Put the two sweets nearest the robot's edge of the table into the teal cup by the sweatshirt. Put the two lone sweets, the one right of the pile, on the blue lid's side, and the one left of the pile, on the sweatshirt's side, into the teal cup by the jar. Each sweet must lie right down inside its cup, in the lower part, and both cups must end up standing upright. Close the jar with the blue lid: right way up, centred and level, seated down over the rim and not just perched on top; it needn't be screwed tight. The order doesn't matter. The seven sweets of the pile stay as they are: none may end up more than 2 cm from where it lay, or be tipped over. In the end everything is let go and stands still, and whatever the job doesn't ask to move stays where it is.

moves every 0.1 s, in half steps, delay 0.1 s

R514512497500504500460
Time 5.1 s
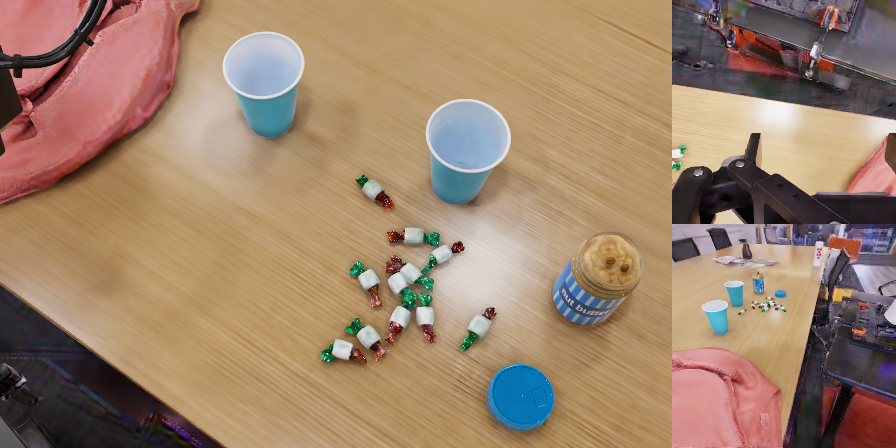C565 R422640328492594468410507543088e384529249

R526526495502508498460
R542540492502516496460
R555550488504522496460
R561552487502524494468
R563554487502526492478
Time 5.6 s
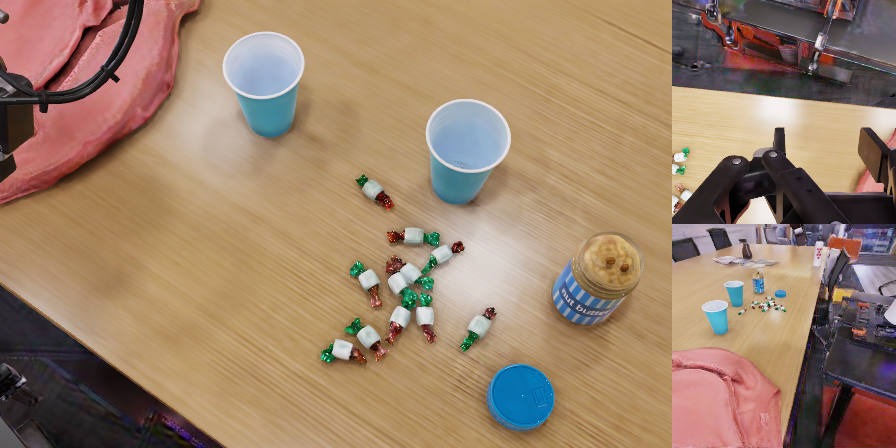C565 R428647327490595471414507551047e386529251

R561552489502526492487
R559552489502526492500
R561550489502526492500
R561550487504526492500
R561552487504528492500
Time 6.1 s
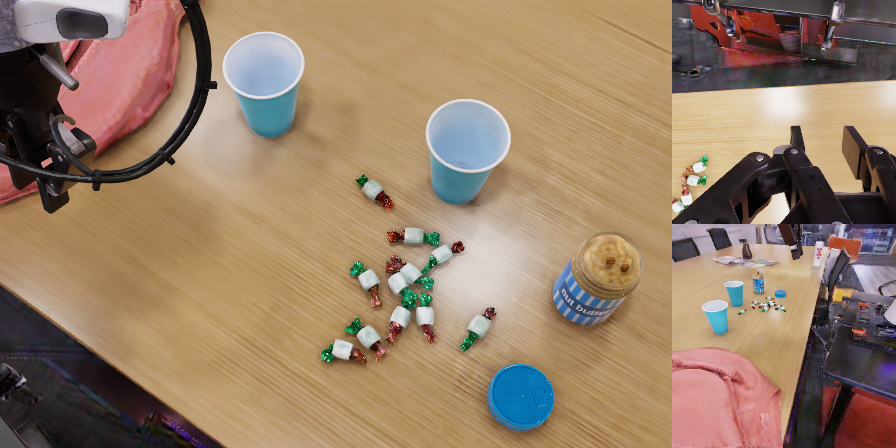C565 R438656326489596475424508564034e391529255

R561552487502528492500
R559552487502526492500
R559552489502526492500
R559552489502526492500
R561552487502526492500
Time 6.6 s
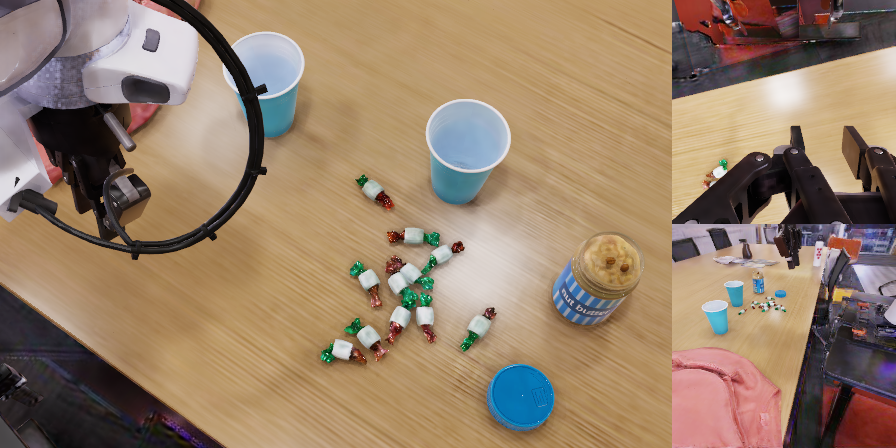C565 R448666324489597480436508576034e397530260

R561554487502526492500
R561554487502526492500
R559554487502528492500
R561552487502528492500
R561552489502526492500
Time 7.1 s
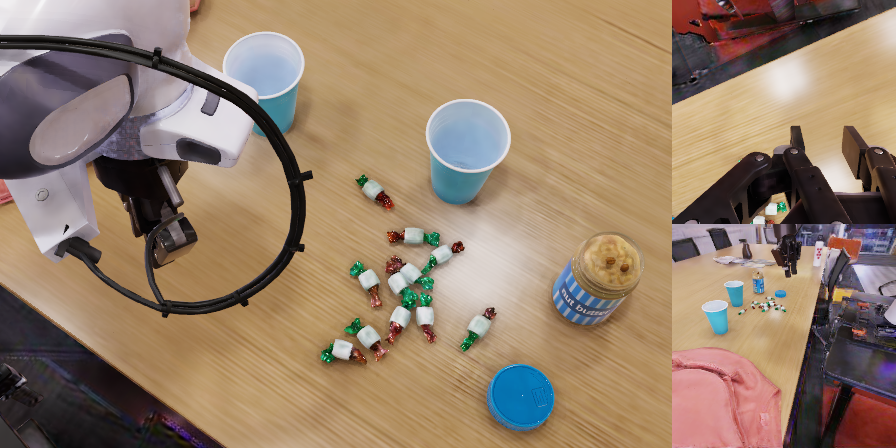C565 R458676322490598485450508586034e405532265

R563552489502526492500
R562552491502526494500
R564552493500526494500
R566552493502526494500
R566554495502526494500
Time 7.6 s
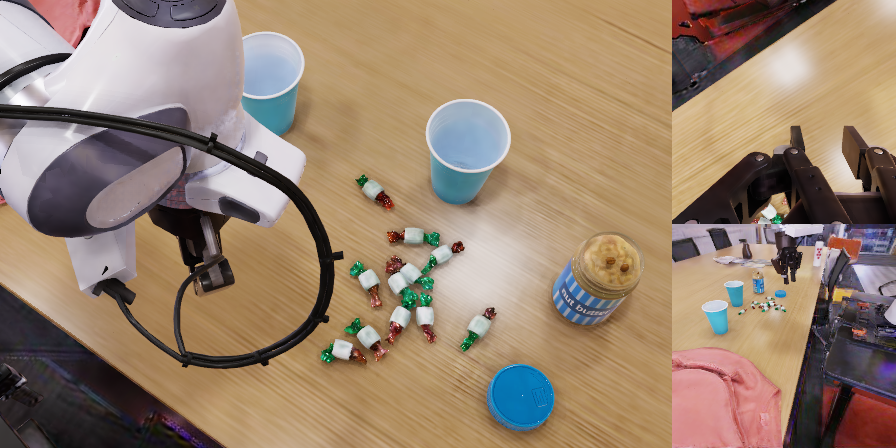C565 R467685319491599489465507593034e413536270

R566554495502528494500
R564554495502528494500
R564554497502528494500
R562554497504528494500
R562556497504528494500
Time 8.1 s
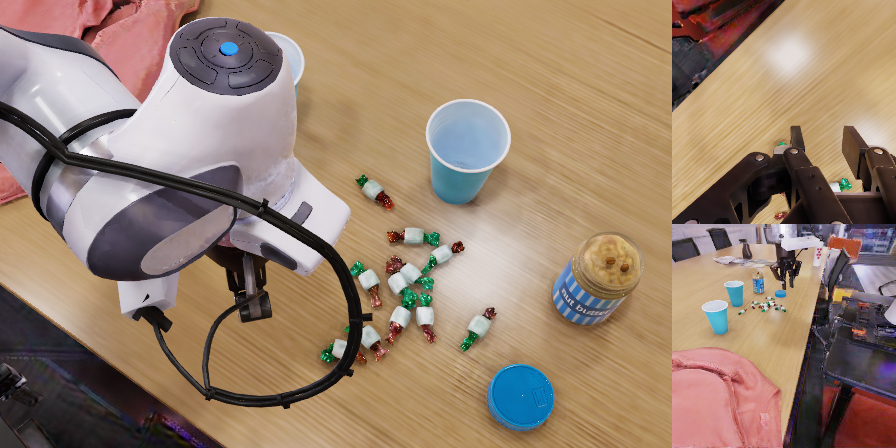C565 R477695317494600492480506598034e422541275

R562556497504528496500
R562556497504528496500
R564556497504528494500
R562556497504530494500
R560554499504528494500
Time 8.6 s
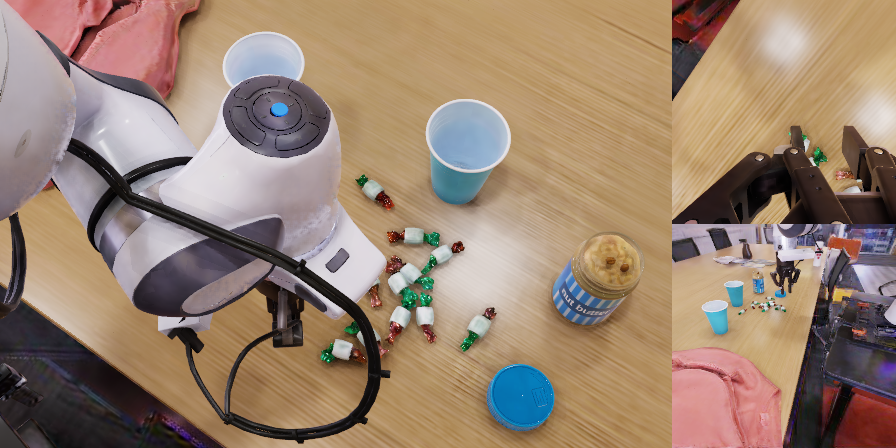C565 R487704315496600496497504600034e430547279

R546542500504522496500
R542538502504520496500
R538532502504518498500
R536530502502516498500
R532524501502514498500
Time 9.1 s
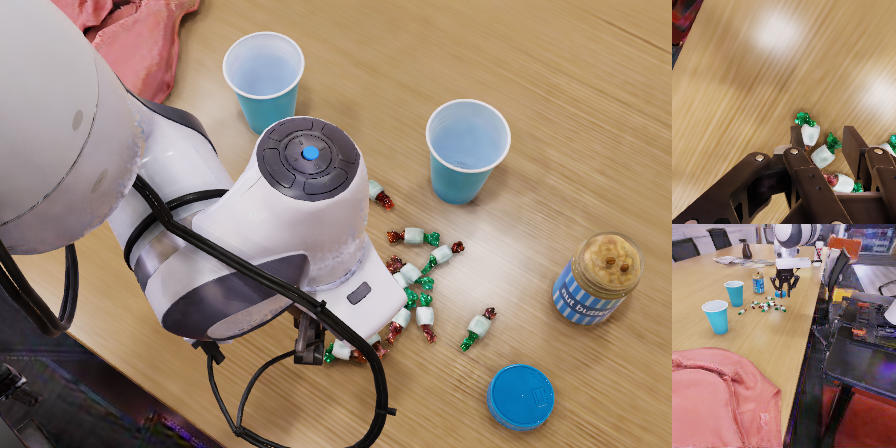C565 R492711314498600498508502600034e436553281

R526522503502512498500
R522522503502510498500
R520522503502510498500
R520522503502510498500
R520522501502508498500
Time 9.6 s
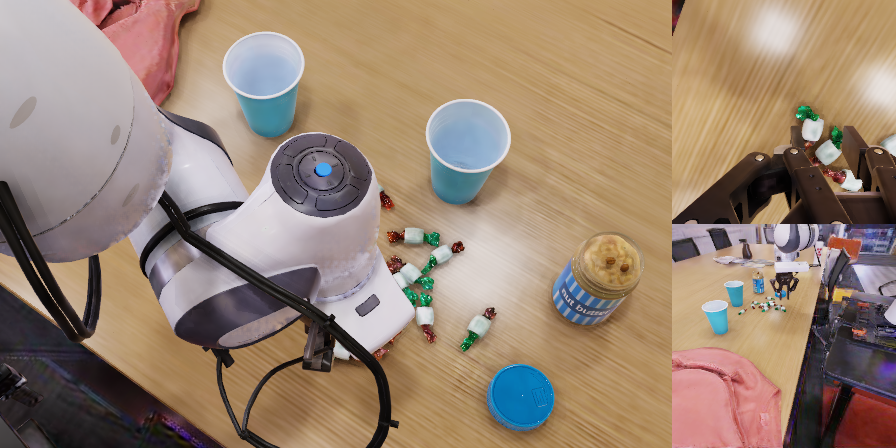C565 R495715314499600499513501599034e439556283

R520518501502508498500
R516512503502506500500
R514506503
R512502505
R510502506
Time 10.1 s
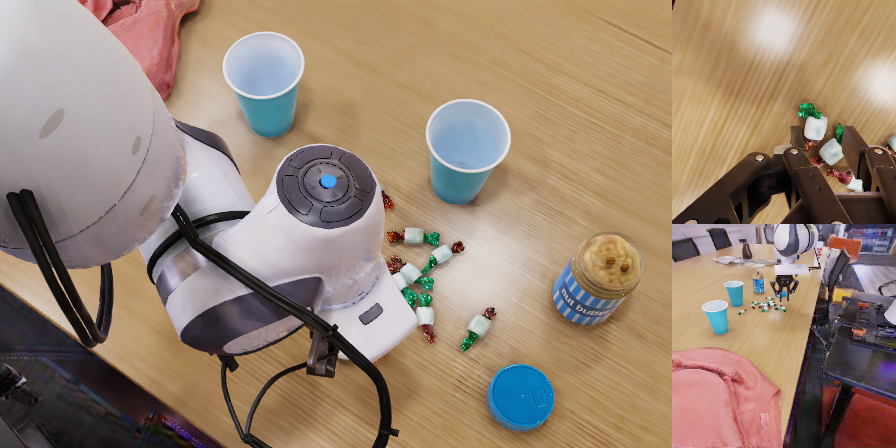C565 R496717314500600499514501599034e440558283

R508502506
R508502504
R508502504
R508502504
R508502504
R508502504
R506502504
R504502504
hold
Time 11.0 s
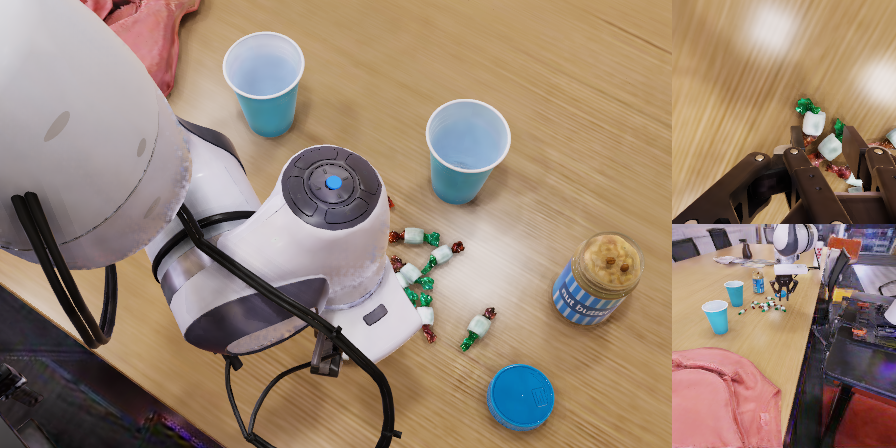C565 R497717314500600500516500599034e441558283

hold
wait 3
R500512500
R502524498500502500500
R506534498
R508542498500504500500
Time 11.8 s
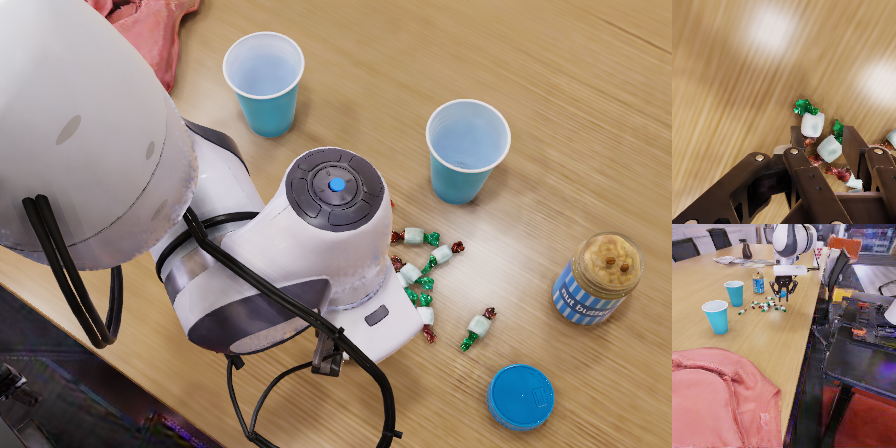C565 R497719314499600500517500599034e442560284

R510546500
R510544502
R508534504
R508528504
R508522504
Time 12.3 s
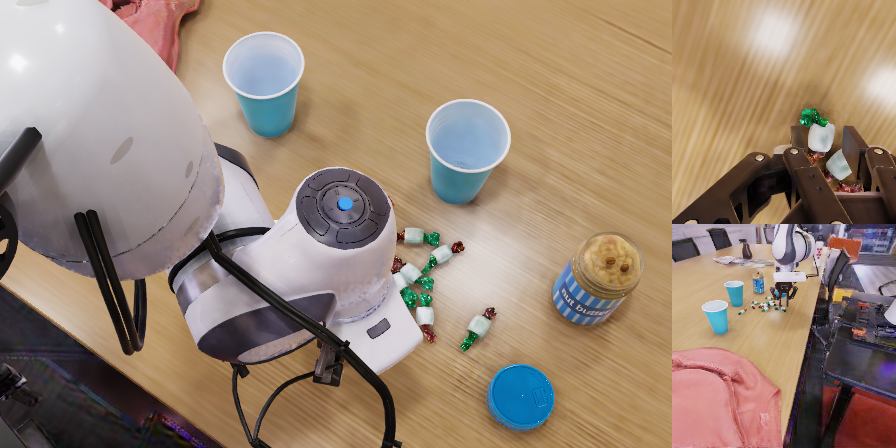C565 R497726314498600499518501598034e445565285

R508520504
R508518502
R508520502
R506520502
R506516502
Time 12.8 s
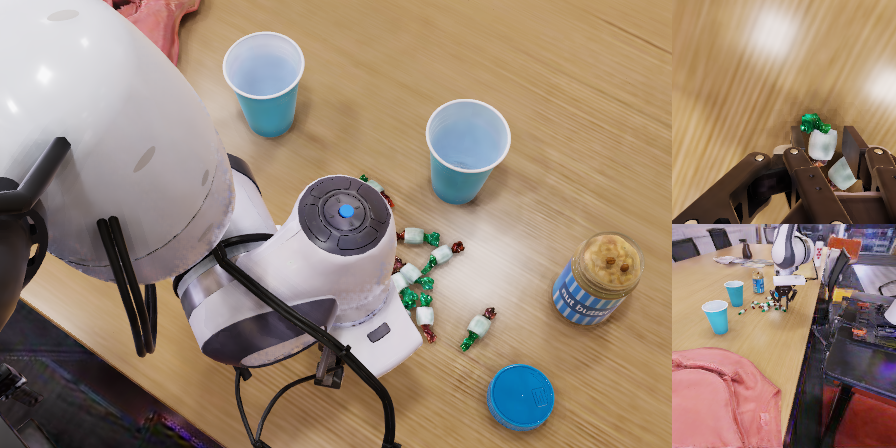C565 R498729314498600500518501598034e447567286

R506510502
R506506502
R506502502
R506500502
R506500502
R506500500
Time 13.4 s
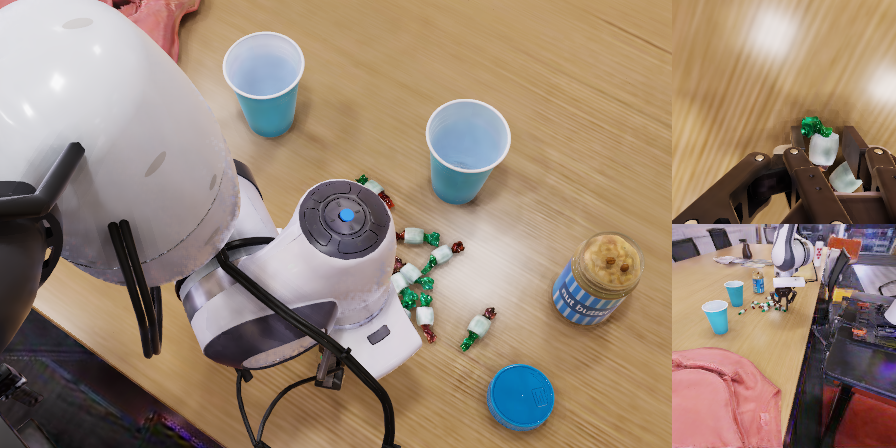C565 R498730314498600500518501598034e448569286

hold
hold
hold
hold
R498502500500498498466
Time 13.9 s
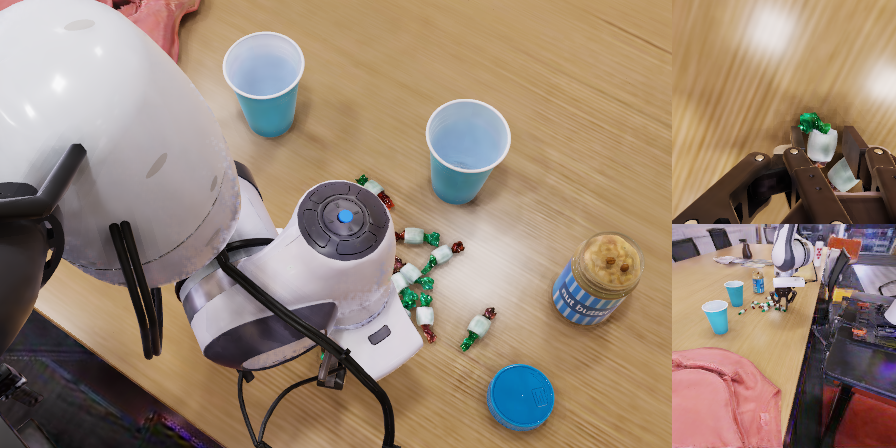C565 R499730314499600500518500598034e448569287

R498502500500498500466
R498500500500498500470
R498498498498498500479
R498478500498498500481
R498458500498498500481
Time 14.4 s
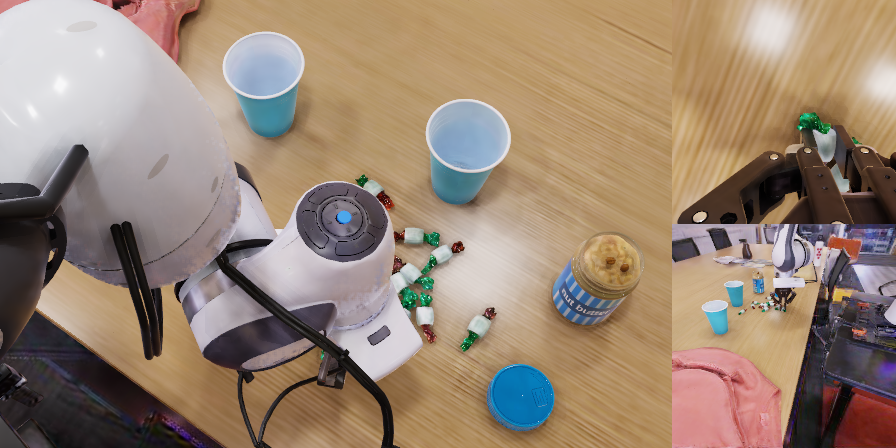C565 R499731314500600500518500598019e447568286

R494420510498498500481
R489384520
R474370541
R461368558496502504490
R451388566496504504490
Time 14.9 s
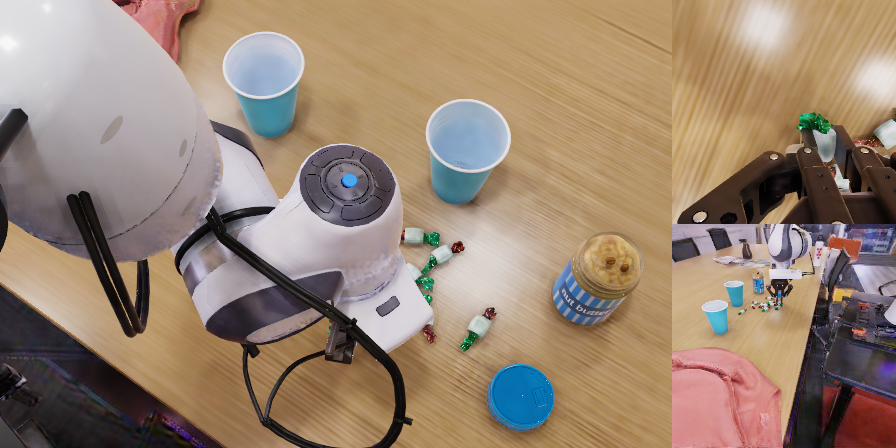C565 R500717322501600502517498598019e442562286

R449412568494506504490
R456442540494504502490
R462456538494506502490
R466460543494506502490
R475466527494506504490
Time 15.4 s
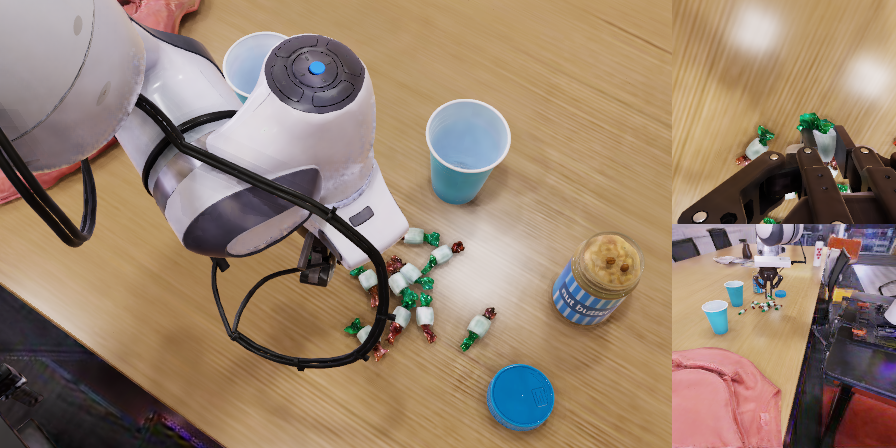C565 R494707336501600503519497598019e433555288

R476462541494504504490
R476460553494506502490
R473458567494506502490
R469458577492506502490
R469460579492506502490
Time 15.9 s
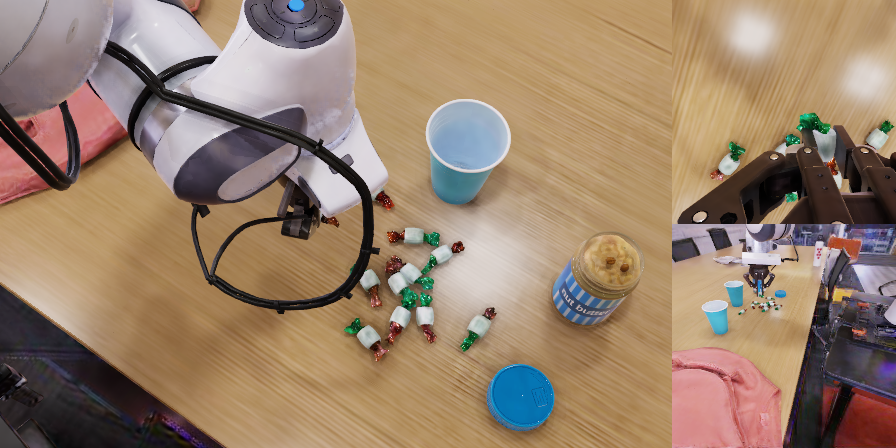C565 R490703349500600503522497597019e430555292

R473464577492506502490
R477470575492506500490
R481476573492506500490
R483482575492506500490
R485488577490506500490
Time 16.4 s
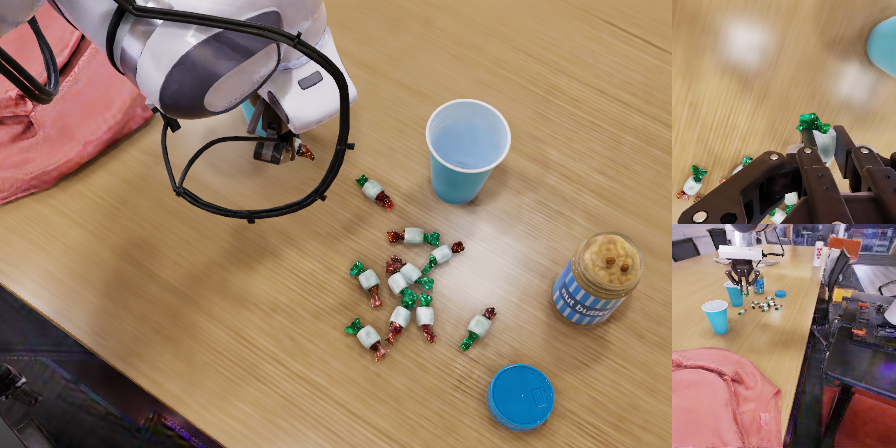C565 R483697365499600504525497597019e425555297

R485492579490506498490
R484492581490506498490
R486494581490506498490
R489494576490506498490
R498496554490504498490
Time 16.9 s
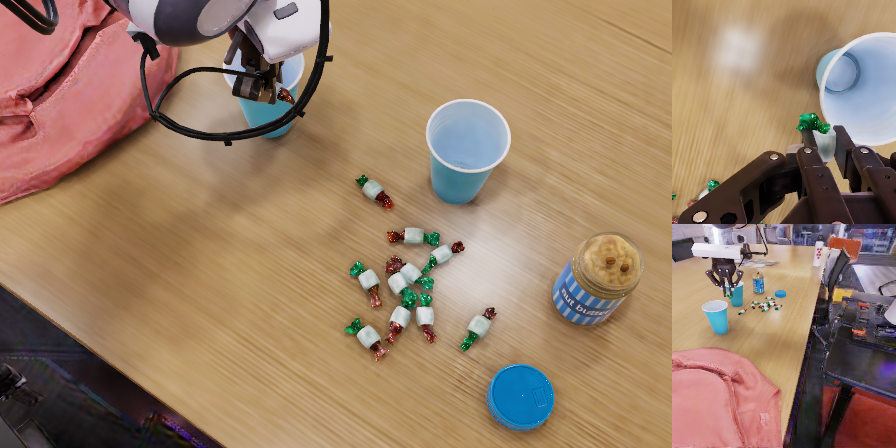C565 R478695382498600504529497596019e423559302

R500500544490504496490
R500502536490502496490
R501500534490502496490
R499500530490502496490
R501498522490502496490
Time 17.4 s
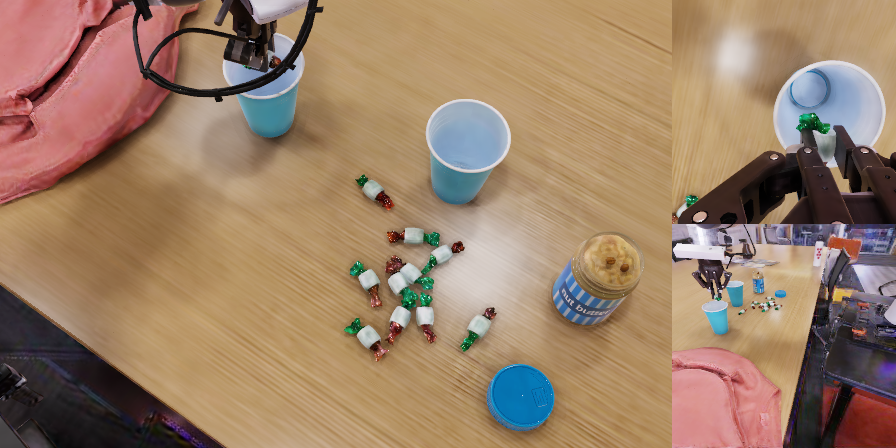C565 R476695391498600504530497595019e422564307

R503502514490502496490
R506504510490502496490
R506506508490502496490
R504508508490502496490
R502508510490502496490
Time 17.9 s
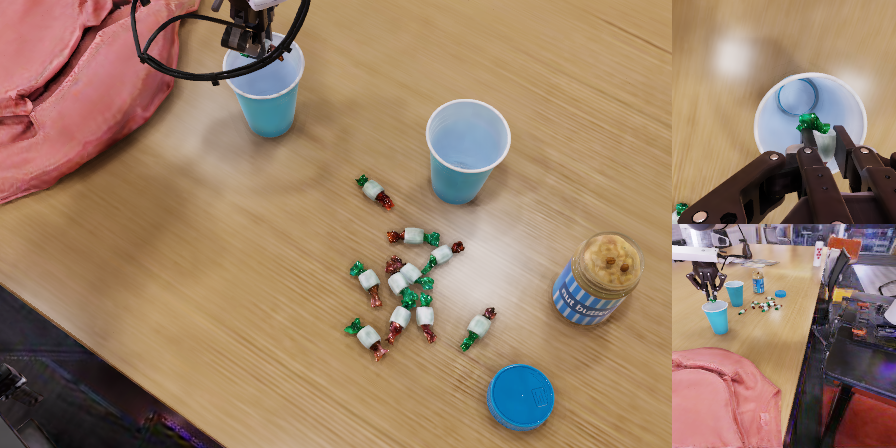C565 R476696395498600504531497595019e422566309

R502506508490500496490
R504502502490500496490
R506498498490500496490
R506496494490500496490
R506494492490500496490
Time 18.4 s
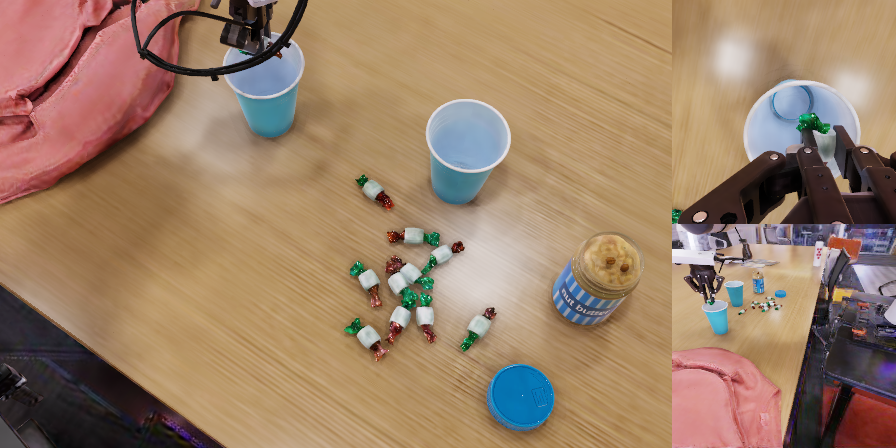C565 R475698397498600504531497595019e422568310

R506494492490500496490
R506494492490502496490
R506496492492502496490
R504496492492500496490
R504496492492500496490
R504496492492500496490
R504496492492500496490
R504496492492500496490
R504496492492500496490
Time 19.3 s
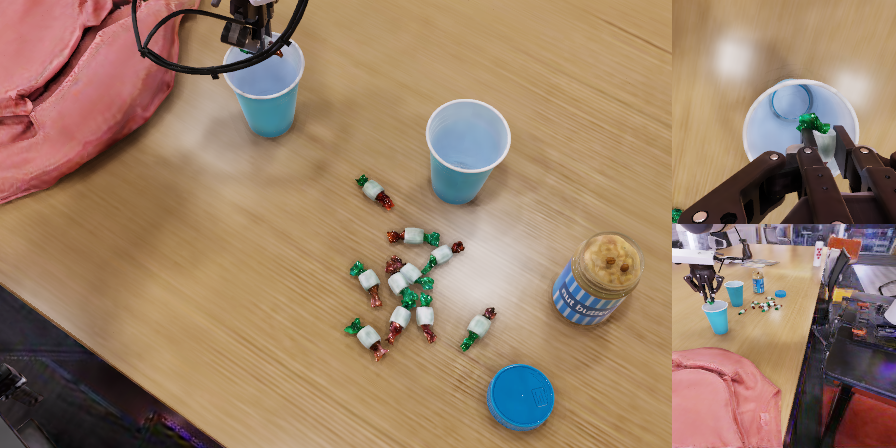C565 R475697397498600503531497595019e422568310

R502496492492500496490
R502496496494500498490
hold
hold
hold
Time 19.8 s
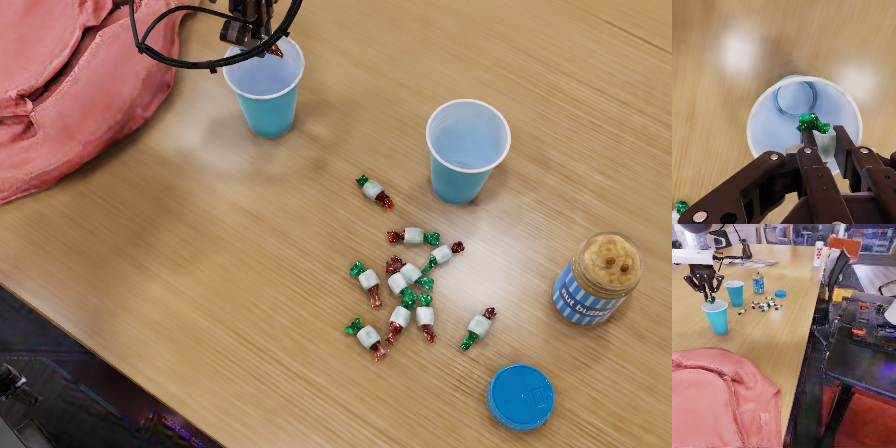C565 R476697396499600501531500595019e421568311

hold
hold
hold
hold
hold
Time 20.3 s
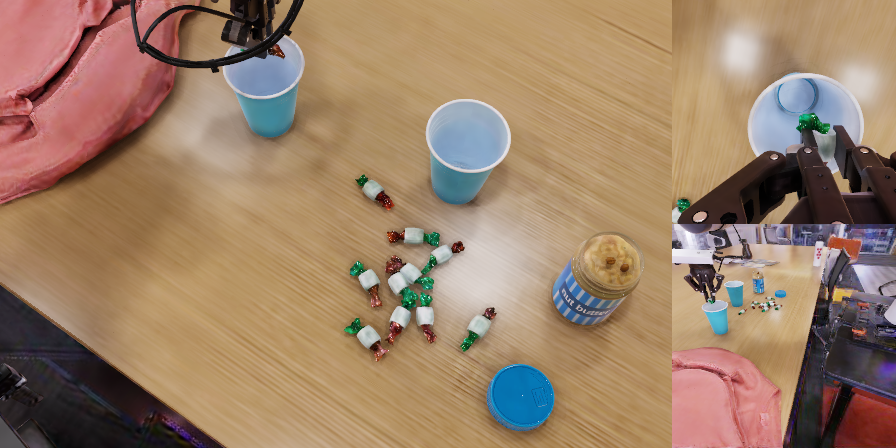C565 R476697396500600500531500595019e422569311

R500510494
R500520490
R503528484
R503534482
R503540488
R502542494
R502534498
